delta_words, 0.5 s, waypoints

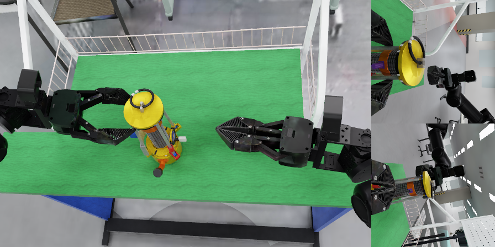R -39 661 267, -97 4 25, 25 20 95, 0. L -212 658 306, 96 28 -3, -3 -1 -100, 57. Camera 874, -15 91 39, 99 16 0

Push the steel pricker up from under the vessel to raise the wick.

R right 0 tipaway 0 L up 80 tipnear 3 ccw 5 close 41
